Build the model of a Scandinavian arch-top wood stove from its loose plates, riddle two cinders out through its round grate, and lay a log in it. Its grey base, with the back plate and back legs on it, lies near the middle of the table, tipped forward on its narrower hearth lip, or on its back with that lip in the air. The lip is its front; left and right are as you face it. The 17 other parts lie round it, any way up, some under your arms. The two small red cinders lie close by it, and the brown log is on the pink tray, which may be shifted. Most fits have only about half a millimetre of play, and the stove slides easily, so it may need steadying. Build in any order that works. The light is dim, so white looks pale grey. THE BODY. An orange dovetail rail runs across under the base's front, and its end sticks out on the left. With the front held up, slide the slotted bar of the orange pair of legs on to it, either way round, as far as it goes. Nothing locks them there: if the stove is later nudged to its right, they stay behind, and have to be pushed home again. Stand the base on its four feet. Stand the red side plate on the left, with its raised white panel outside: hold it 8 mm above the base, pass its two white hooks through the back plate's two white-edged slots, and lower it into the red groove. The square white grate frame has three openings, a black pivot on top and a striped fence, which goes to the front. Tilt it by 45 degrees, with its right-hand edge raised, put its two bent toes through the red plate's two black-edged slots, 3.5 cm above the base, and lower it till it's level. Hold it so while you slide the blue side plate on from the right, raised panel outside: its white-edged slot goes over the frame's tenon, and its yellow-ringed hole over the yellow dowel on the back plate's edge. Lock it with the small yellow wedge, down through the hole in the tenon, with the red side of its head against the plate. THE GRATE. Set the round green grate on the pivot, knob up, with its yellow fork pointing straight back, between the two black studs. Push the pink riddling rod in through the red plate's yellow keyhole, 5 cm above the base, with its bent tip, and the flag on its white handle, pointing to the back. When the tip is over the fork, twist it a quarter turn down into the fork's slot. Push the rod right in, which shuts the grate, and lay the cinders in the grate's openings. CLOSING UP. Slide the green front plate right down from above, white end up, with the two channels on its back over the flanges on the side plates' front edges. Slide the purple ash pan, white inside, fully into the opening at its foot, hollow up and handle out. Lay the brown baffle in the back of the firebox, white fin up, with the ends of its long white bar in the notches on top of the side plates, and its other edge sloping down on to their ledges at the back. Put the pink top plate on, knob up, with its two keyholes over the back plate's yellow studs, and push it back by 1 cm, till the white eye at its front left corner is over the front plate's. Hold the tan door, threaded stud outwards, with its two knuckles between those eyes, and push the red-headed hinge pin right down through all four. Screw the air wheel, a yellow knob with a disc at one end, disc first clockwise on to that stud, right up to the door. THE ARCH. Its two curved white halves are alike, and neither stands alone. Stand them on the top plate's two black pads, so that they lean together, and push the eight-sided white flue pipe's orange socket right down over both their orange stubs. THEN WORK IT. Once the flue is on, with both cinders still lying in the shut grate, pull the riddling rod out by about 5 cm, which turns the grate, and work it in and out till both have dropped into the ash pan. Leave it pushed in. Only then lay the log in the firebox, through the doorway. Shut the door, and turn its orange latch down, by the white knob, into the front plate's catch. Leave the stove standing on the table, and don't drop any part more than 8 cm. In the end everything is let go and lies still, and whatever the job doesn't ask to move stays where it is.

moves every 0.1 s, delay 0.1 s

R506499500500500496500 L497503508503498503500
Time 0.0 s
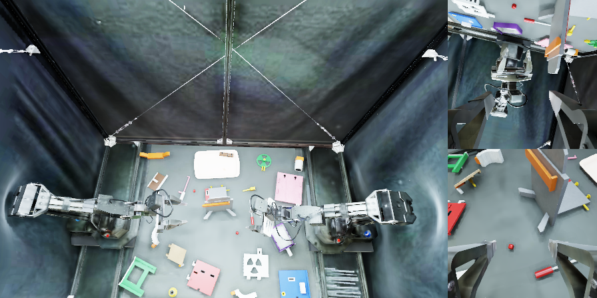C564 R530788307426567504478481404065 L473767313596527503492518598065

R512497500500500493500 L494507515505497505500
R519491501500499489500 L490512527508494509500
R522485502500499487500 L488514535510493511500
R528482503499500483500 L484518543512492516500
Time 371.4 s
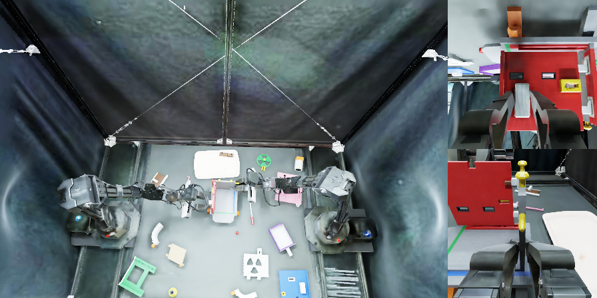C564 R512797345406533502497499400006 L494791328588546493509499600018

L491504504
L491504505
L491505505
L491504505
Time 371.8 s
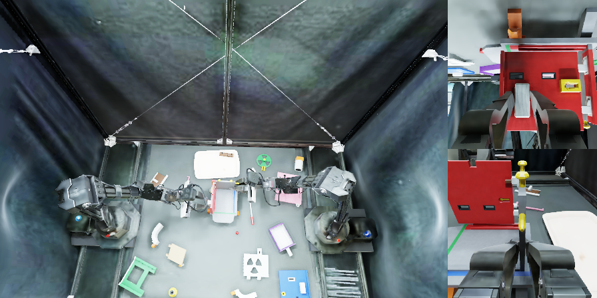C564 R512797345406533502497499400006 L493791328588546493509499600018

L495504504
L500504504
L502504504
L504504504
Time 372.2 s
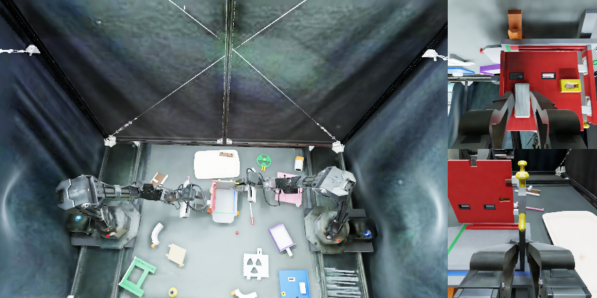C564 R512797345406533502497499400006 L492791328588546493508499600018

L505504504
L503503505
L502502505
L501502504500499500490
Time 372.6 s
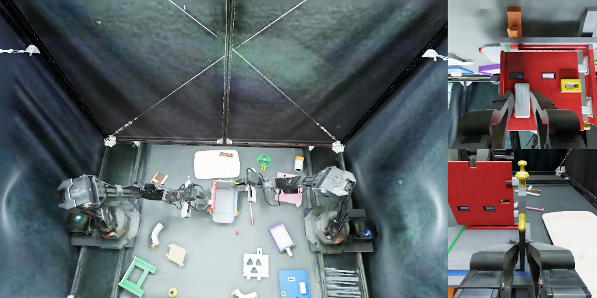C564 R512797345406533502497499400006 L494791328588546493508499600018

L500500504
L500501504
L500501504
L500501504
L500501504
L500500504
L500501504
L500500504
L500500504
L500500504
L500500504
L500500504
L500500504
L501500503
L500501503
L500500504
L501500503
L501500504
L501500504
L500500505
L499500507
L500500507
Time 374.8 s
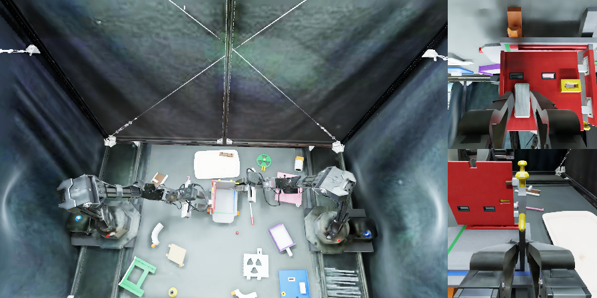C564 R512797345406533502497499400006 L494791329588547493508499600018

L500500507
L500500507
L500499506
L500499507
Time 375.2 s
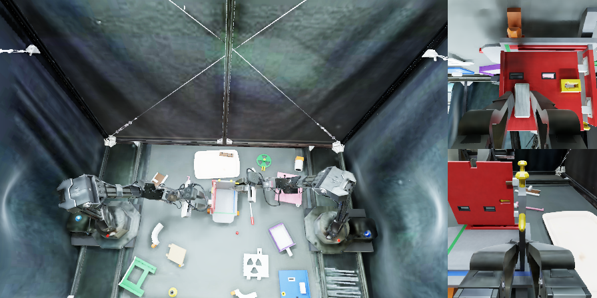C564 R512797345406533502497499400006 L494791329588547493509499600018

L501499506
L501499507
L500499507
L501498507
L501498507
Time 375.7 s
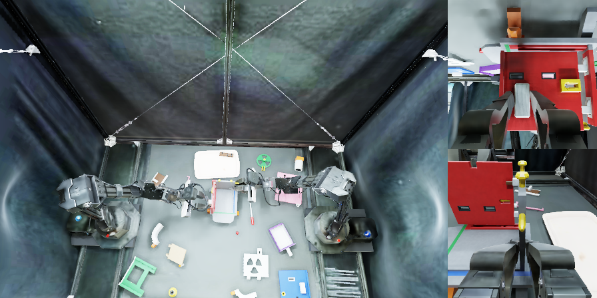C564 R512797345406533502497499400006 L494791329588547492509500600018

L500498507
L501498507
L501498506
L501498504
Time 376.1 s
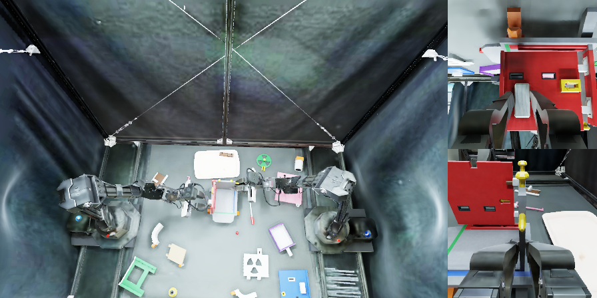C564 R512797345406533503497499400006 L494791329588547492509500600018

L502498504
L501499504
L501499504
L500499504
L500499504
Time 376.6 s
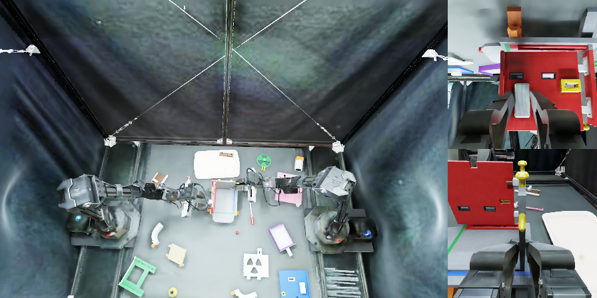C564 R512797345406533503497499400006 L494791329588547493508500600018

L501498504
L500499504
L501498504
L500499504
L500499504
L501498504
L500499504
L500499504
L500498506
L500498508
L500498508
L501497508
L500497509
L500499503
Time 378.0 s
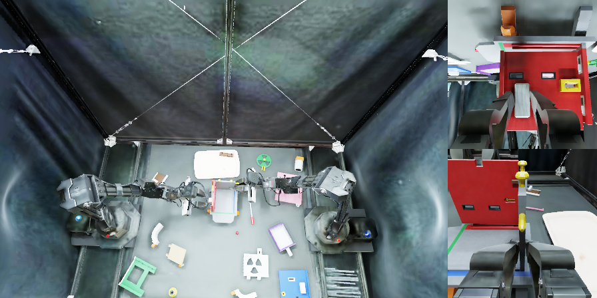C564 R512797345406533502497499400006 L494790331588547494507499600018

L501500502
L501502503
L501502504
L500502504
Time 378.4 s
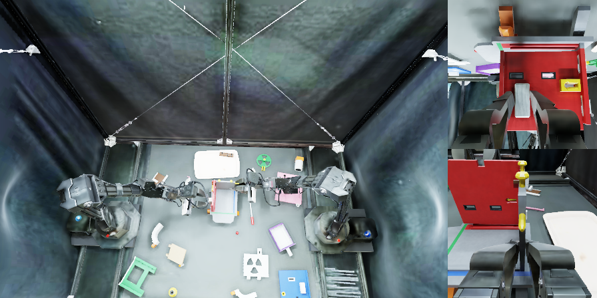C564 R512797345406533502497499400006 L494790331588547494508499600018

L500501504
L500501504
L500500502
L501499501
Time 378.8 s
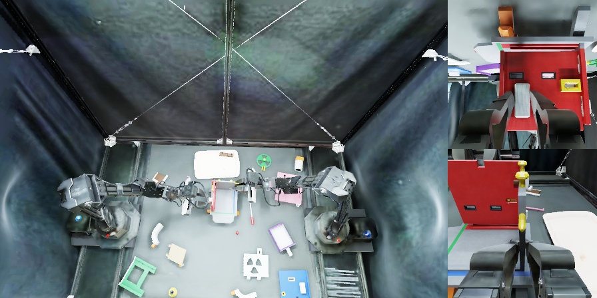C564 R512797345406533502497499400006 L494790331588546493508499600018

L501498501
L501498501
hold
hold
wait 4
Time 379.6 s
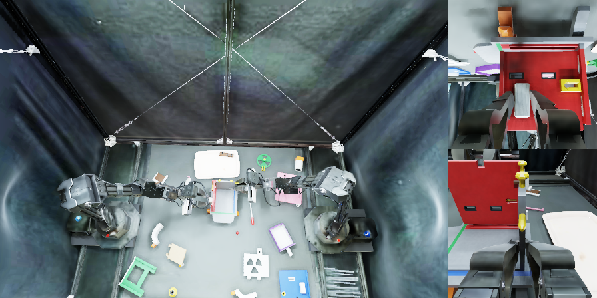C564 R512797345406533502497499400006 L494790331588547494508499600018

hold
L498505500
L495511502499499501490
L495514502
R500501498 L494516501
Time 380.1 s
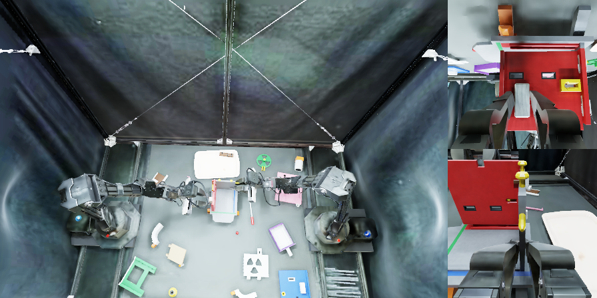C564 R512797345406533503497499400006 L494790332589546494507499600018

R500500499 L496514502497500501490
L498513502496500501490
L496514500497500502490
L495514498498500503490
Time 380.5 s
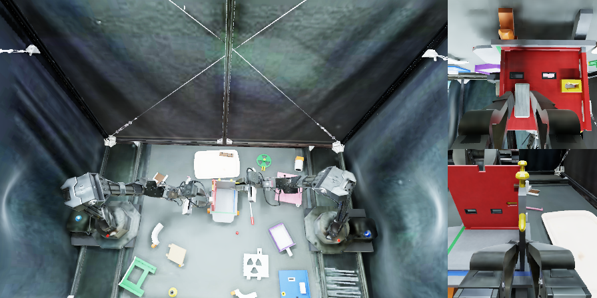C564 R512797345406533503496498400006 L494792332589544493508501600018

L494516496499500503490
L494516498499500503490
L493515498499500504490
L495511499499500503490
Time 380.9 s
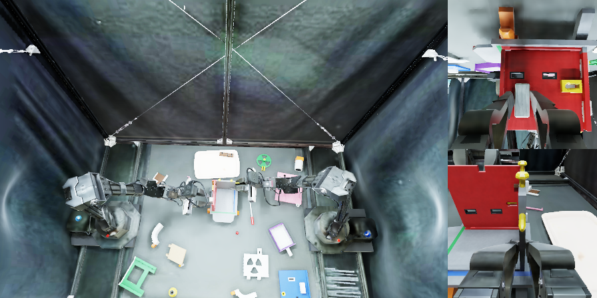C564 R512797345406533503497499400006 L495792332590544493508500600018

L498508500500500502490
L497508500
L497509500
L497509500
L497509500
L497509500
L497510499
L497509500
L497509500
L497509500
L497508500
L497509500
L497510499
L497509500
L496508501
L496506503500500501490
L494507502499500502490
L492508502
L492508501
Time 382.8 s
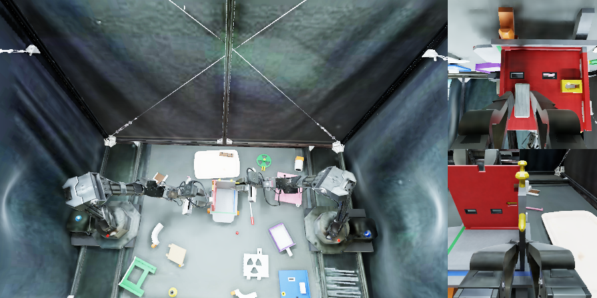C564 R512797345406533503497499400006 L495792332590544492508500600018

L492508501
L493511501
L493513502
L496512501
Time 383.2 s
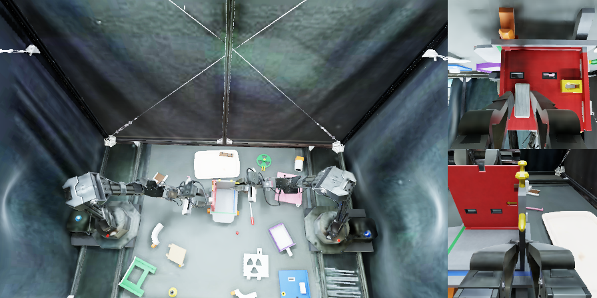C564 R512797345406533503497499400006 L494792331590543492509500600018

L498512501499500502490
L498511500
L498510501
L498509501
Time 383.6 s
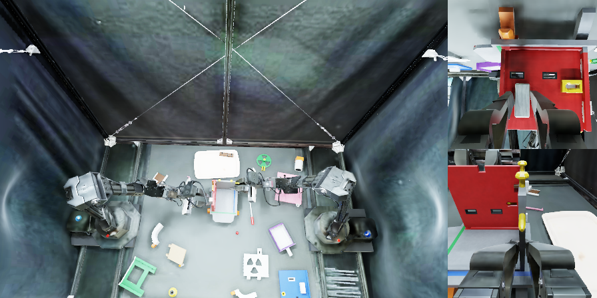C564 R512797345406533503497499400006 L495792331590542492509500600018

L497508501
L497509501
L498509501
L498509501
L498509501
L498508501
L498508501
L498508501
L497509501
L498508501
L498508501
L498508501
L498508501
L498508501
L498509500
L498504502500499501490
L499500503499499500490
L499500503
L499501503
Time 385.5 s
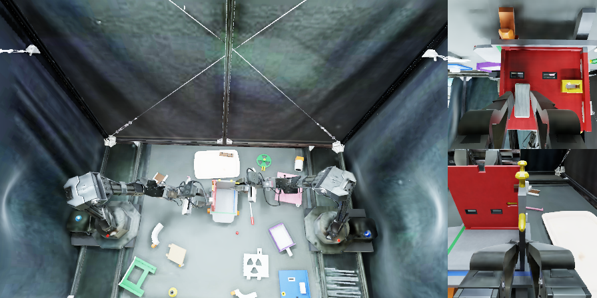C564 R512797345406533503497499400006 L495792331590542491509501600018

L499501502
L500502501500500500490
hold
hold
hold
L499502501
L499501501
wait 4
L499501501
L499502501
L499502501
L499501501500500500516
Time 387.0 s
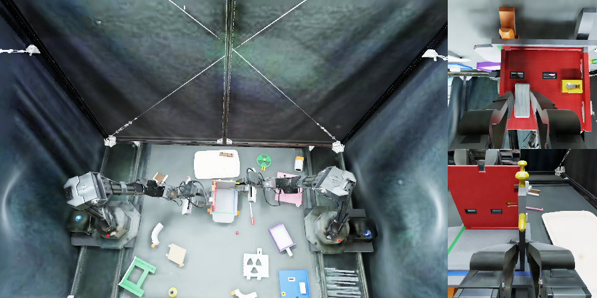C564 R512797345406533503497499400006 L495792331590542491509501600018

L499502500500500501516
L499502501500500501513
L500502497
L499503496
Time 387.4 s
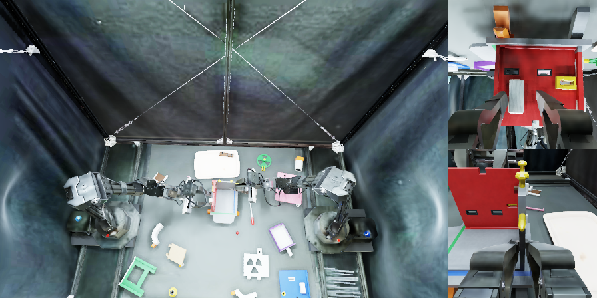C564 R512797345406533502498499400006 L495792333591542492508501600033

L499503496
R500501502 L500502497
L499503496
L499503496
L499502497
L500502497
L499503496
L499503497
L499503497
L499503497
L499503497
L500503496
L499503497
L499502497
L499503497
L500502497
L500502496
L500502497
L500502497
L499503496
L500502496
L500502497
L500502497
R500500501500500500517 L500502497
R501500500500500500517 L499503497
R501499501500501500513 L500502497
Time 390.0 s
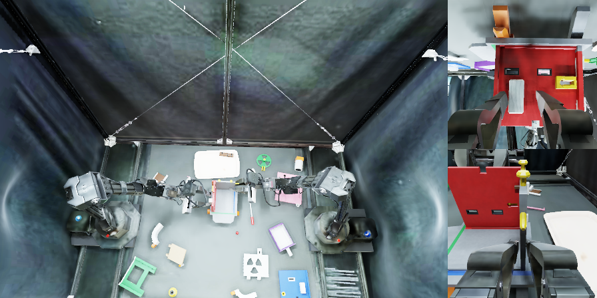C564 R512798344406533501498499400014 L495791333591542492508501600033

R501498505 L500502496
R502498506 L500502497
R502498506 L499503497
R502498505 L499503497
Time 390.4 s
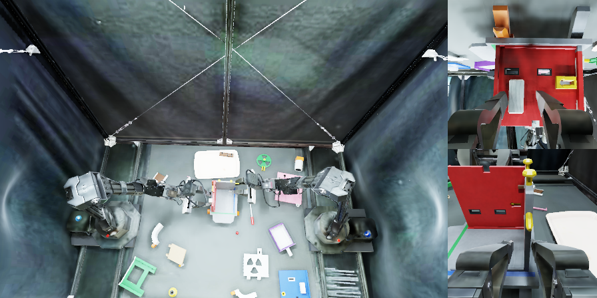C564 R512798343406533501498499400021 L495792333590542492508501600033

R503498505 L499503497
R502498506 L499503497
R502498505 L499502496
R502498505 L499503497
R502498505 L500502497
R502498505 L500502496
R502498505 L499503497
R502498505 L499502497
R502498505 L499502496
R502498505 L500502497
R502499504 L500501497
R502498503 L499502497
R501498502 L499502497
R501498501 L499502497
